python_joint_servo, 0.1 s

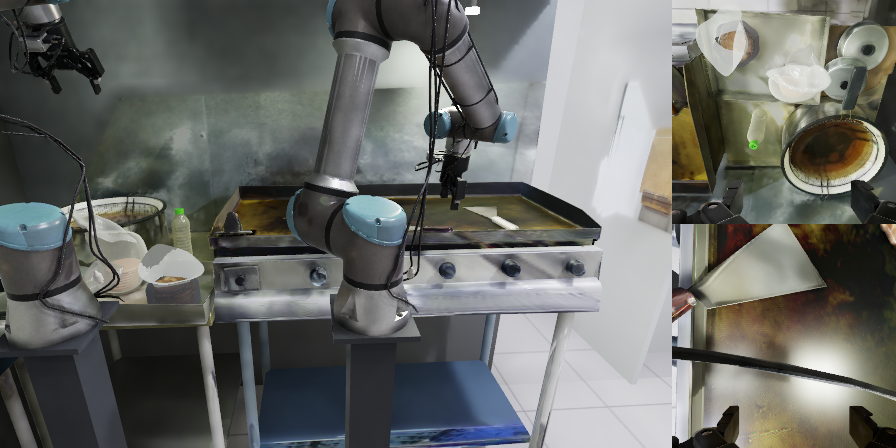R joints 41 -73 110 -131 -84 40, 485 -618 90, 12 2 -99, 99 3 12, 87. L joints 73 -126 112 -102 -81 -16, 373 372 428, 47 2 -88, -2 100 1, 87. Camera -678 -193 465, 94 -6 -35, -6 -100 0
right.servo_j([0.716, -1.272, 1.919, -2.281, -1.473, 0.693])
right.gripper.move(0.087)
left.servo_j([1.269, -2.201, 1.953, -1.787, -1.414, -0.283])
left.gripper.move(0.087)

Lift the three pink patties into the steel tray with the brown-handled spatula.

right.servo_j([0.751, -1.348, 2.011, -2.282, -1.495, 1.069])
right.gripper.move(0.088)
